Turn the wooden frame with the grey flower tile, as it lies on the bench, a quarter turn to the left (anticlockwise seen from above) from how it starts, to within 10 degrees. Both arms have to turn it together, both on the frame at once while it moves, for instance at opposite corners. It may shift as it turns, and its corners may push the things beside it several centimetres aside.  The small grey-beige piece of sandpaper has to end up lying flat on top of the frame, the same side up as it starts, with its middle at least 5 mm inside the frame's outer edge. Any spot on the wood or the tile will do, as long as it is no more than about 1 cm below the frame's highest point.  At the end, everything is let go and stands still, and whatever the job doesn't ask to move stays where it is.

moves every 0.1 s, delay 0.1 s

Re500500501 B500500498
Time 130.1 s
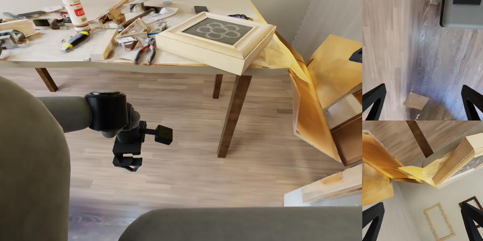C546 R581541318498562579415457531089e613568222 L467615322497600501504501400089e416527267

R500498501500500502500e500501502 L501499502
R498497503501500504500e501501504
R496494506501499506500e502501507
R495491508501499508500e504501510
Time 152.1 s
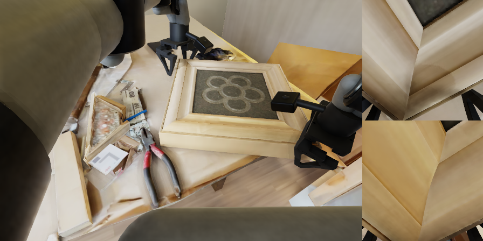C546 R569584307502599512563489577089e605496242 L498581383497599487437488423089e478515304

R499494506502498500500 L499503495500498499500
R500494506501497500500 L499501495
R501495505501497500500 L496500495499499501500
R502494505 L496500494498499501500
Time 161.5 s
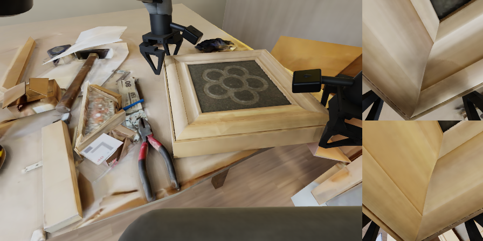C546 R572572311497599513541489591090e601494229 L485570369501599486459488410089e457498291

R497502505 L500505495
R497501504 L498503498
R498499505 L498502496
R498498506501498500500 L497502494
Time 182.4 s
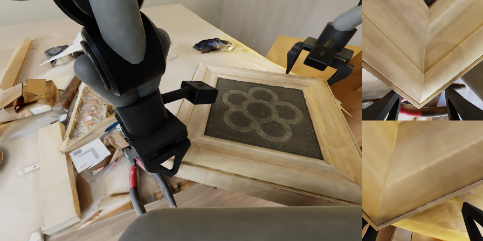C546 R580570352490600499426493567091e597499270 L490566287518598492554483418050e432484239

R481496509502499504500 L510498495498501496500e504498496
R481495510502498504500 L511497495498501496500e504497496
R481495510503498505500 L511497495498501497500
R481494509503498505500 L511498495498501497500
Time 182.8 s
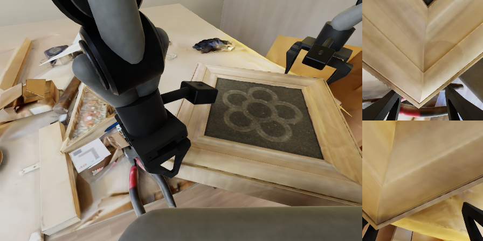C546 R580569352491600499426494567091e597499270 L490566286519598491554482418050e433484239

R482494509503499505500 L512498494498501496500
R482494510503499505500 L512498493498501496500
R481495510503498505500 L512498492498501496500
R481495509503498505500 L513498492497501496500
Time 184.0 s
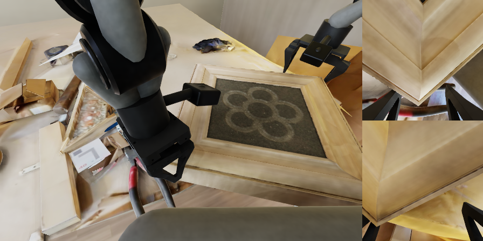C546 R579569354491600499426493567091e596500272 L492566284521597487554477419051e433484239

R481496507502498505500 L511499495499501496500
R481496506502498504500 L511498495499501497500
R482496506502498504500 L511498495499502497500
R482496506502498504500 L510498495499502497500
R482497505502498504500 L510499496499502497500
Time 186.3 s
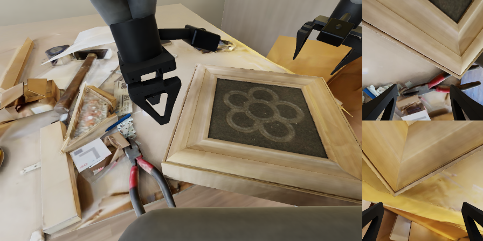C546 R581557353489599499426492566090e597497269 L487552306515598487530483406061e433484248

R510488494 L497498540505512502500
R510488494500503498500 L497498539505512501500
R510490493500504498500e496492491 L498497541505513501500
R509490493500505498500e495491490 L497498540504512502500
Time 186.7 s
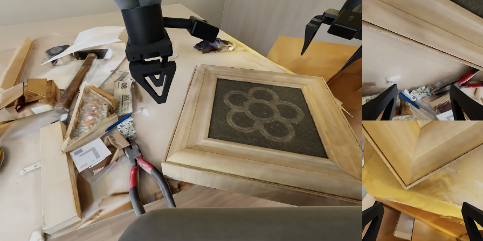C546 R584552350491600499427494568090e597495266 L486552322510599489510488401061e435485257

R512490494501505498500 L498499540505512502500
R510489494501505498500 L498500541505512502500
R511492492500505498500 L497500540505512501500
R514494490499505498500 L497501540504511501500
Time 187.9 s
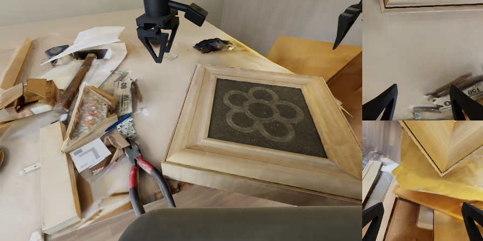C546 R593545342496600501436497577090e596490255 L485554360504600496471497404061e443494282

R512495489500504499500 L496504539504507502500
R512497491500504499500 L497506526502505501500
R509498493500503499500 L500503521502505500500
R508499494499503498500e495496496 L498501522503504501500
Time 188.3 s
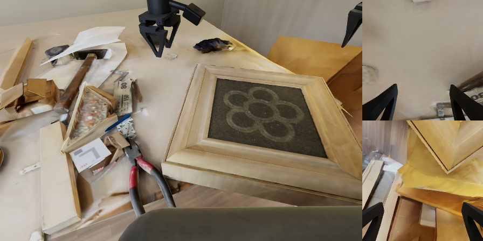C546 R595543339497600501438497578090e596489252 L485556371502600497463498407061e448498288

R509499494499503498500e494496496 L497502521503503501500
R509496496500503499500 L498503517502503501500
R503495498 L498501514502503500500e514502506
R504497498 L497500513e514500504
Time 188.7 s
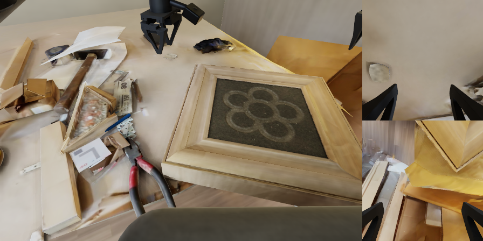C546 R598543337498600500441499580090e595489251 L484558377501600497458498409061e452500292

R505498497 L497500511502501501500
R505498497501502499500 L500496511503501500500
R504498497e494496498 L500497511503501500500
R505499497e494496499 L497498511503501500500
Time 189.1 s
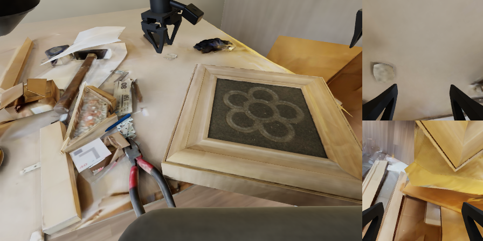C546 R598543335499600499441500581090e595488250 L484557380501600499456499410061e455501293

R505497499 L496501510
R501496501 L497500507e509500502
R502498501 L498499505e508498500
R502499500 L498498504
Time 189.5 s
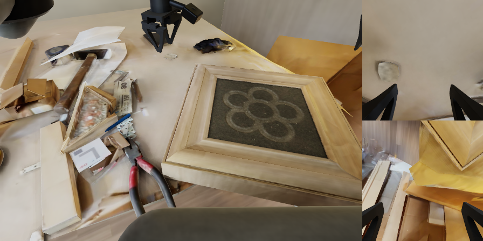C546 R599543335500600499442500581090e594487250 L483560381500600497456498410061e457502294

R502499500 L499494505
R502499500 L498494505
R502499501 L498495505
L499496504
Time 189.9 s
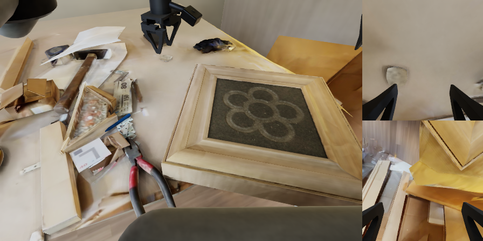C546 R600542335500600500442500582090e594487250 L483559381500600499456499410061e458501294

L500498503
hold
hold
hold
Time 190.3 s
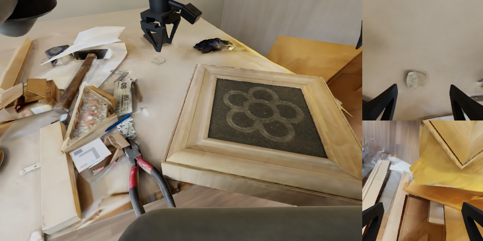C546 R600542335500600500442500582090e594487250 L483558382501600499456500410061e458501295

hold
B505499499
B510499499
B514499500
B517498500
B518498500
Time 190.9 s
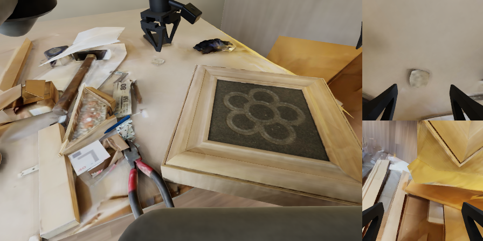C546 R602542340500600500443500582090e596487255 L485558388500600500456500410061e460501300

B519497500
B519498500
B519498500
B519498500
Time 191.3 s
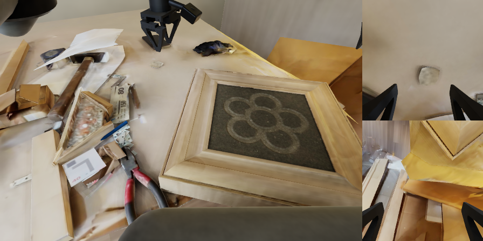C546 R602543339500600500443500582090e595489254 L486559387500600500456500410061e460502299

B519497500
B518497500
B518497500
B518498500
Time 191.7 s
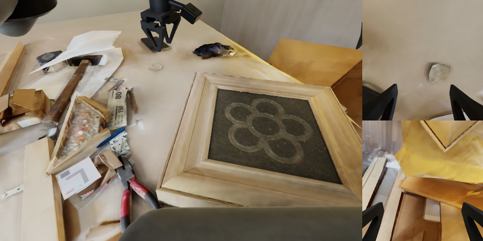C546 R603544337500600500444500583090e595489251 L487560385500600500455500411061e460503298

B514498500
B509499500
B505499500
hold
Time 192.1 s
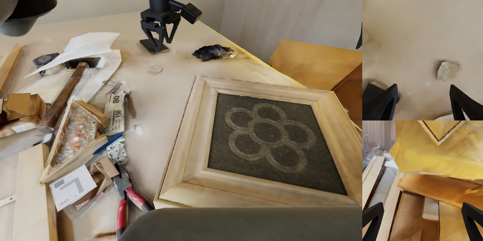C546 R603544336500600500443500582090e596490250 L487560384500600500455500411061e460503296

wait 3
L493504493500503501500
L487506488500505501500
L484506487500504500500
L487503494
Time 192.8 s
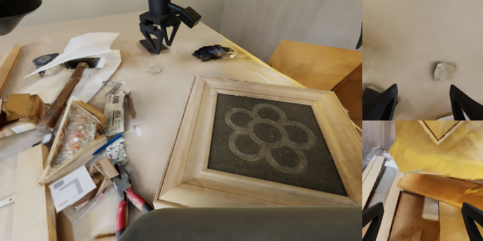C546 R603544336500600500443500582090e596490250 L485562381500600500450500413061e457503294

L490502494500501500500
L493503493499503500500
L494504492e498496495
L492504494499501500500e499496495
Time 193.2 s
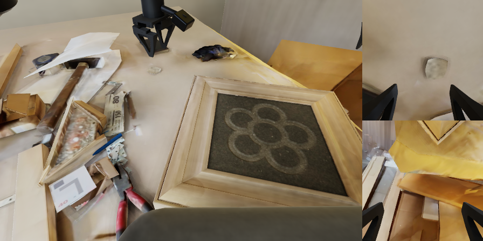C546 R603544336500600500443500582090e596490250 L482563378500600499448500415061e454502292

L493502496
L496500497501501500500
L495500496
L494503495500502500500
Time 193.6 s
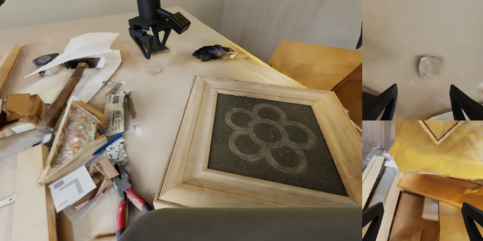C546 R603544336500600500443500582090e596490250 L480563377499600500447500415061e454501291

L495503496
L496502497
L498502498
L499501499
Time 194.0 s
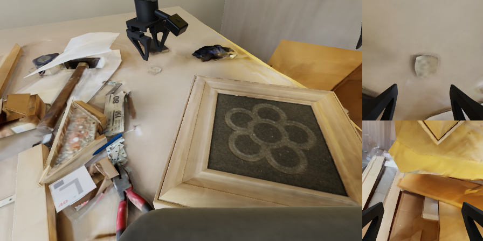C546 R603544336500600500443500582090e596490250 L479564376500600500445500416061e453500290

hold
hold
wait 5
L499508499499498500500
L499514499499497500500
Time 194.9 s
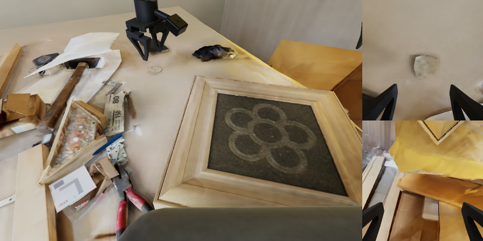C546 R603544336500600500443500582090e596490250 L479564376500600500446500416061e452501290

L499518499500495500500
L499518499500495500500
L498519499500497500500
L499518501
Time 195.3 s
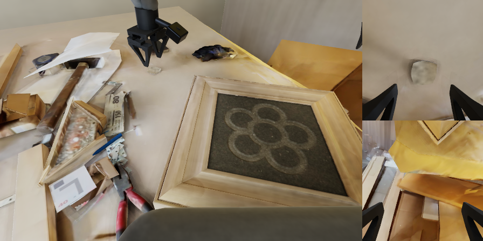C546 R603544336500600500443500582090e596490250 L479570376500600501449500414061e452501290

L499513500
L499512500
L499512501
L499511501
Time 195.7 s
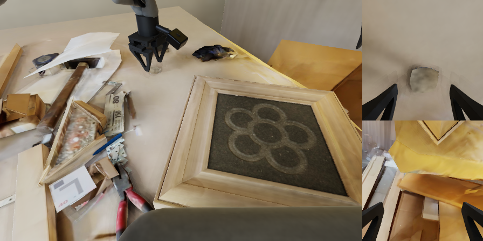C546 R603544336500600500443500582090e596490250 L479573376500600501449501414061e452502291

L499511500
L500509500
L500510500
L499510500
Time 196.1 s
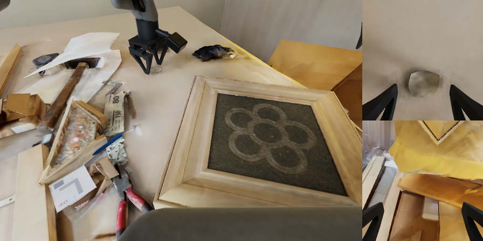C546 R603544336500600500443500582090e596490250 L478575376500600501449501414061e451503291

L499510501
L500511501
L500509500
L500508500
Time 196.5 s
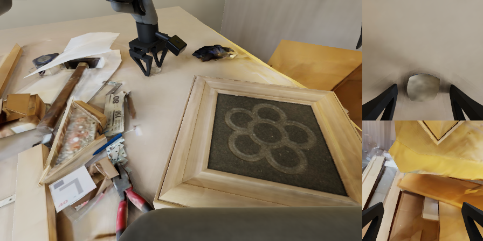C546 R603544336500600500443500582090e596490250 L478576376500600501450501414061e451503291

L500508500
L500508500
L500508500
L500508500
L500508500
L500508500
L500508500
L500508500
L500508500
L500508500
L500508500
L500508500
L500506500
L500504500
L500505500499499501495
L500505500499499501495
L500505500499499501495
L500505500500499501495
L500505500500499501495
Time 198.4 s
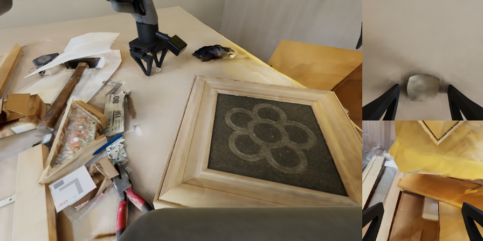C546 R603544336500600500443500582090e596490250 L478576376500600500450500413055e451503291

L500504500500500500495
L500505500500500500495
L500505500500500500495
L500504500499500500495
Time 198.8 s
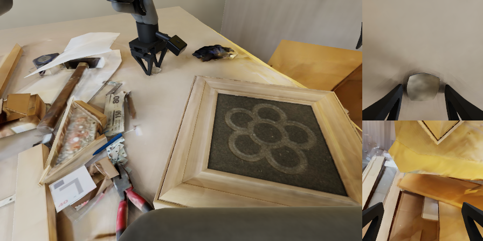C546 R603544336500600500443500582090e596490250 L478576376500600501451500413048e451503291

L500504500499500500495
L501504500499500500495
L500503499500500500495
L501503499500500500495
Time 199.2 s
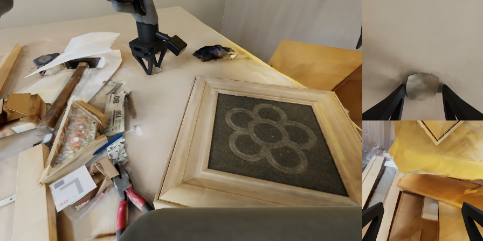C546 R603544336500600500443500582090e596490250 L478576376499600500451500413042e451503291

L500503500500500500495
L500503500500500500495
L500503500500500500495
L500503500500500500495
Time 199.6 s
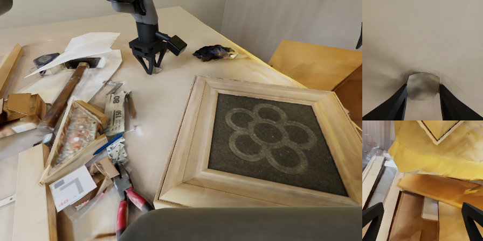C546 R603544336500600500443500582090e596490250 L478576376499600500451500413036e451503291

L500503499500500500495
L501502499500500500495
L501502500500500500495
L501503500500500500508
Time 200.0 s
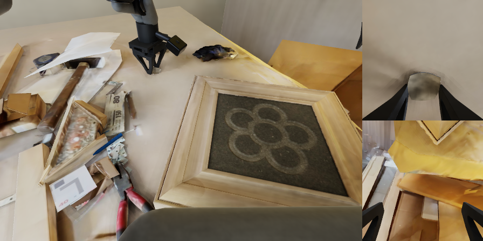C546 R603544336500600500443500582090e596490250 L478576376499600501451500413035e451503291

L501503500
L500498500
L501494500
L501477500
L501460500
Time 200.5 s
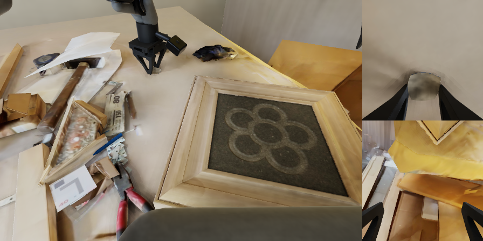C546 R603544336500600500443500582090e596490250 L478574375499600499451499413035e452502290

L500443501
L501435501
L499459500
L499483499
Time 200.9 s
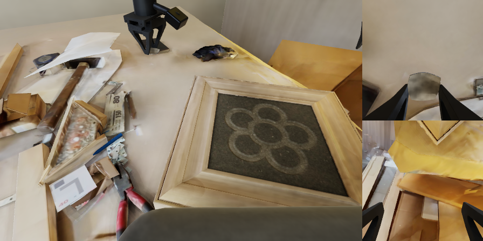C546 R603544336500600500443500582090e596490250 L478555376499600502451501413035e453498288

L500497498
L499499498
L499499498
L499498498
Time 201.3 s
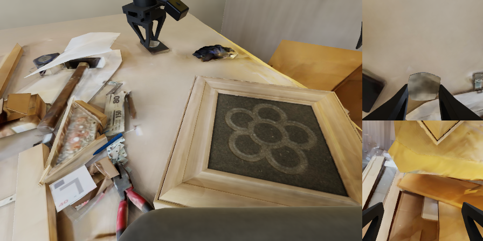C546 R603544336500600500443500582090e596490250 L478555376499600501451501413035e453497288

L500498499
hold
hold
hold
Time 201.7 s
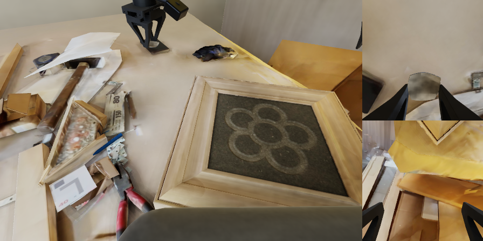C546 R603544336500600500443500582090e596490250 L478556375499600500451500413035e453496286

hold
L510500488
L519501477
L523499474
L523495477
L521496476
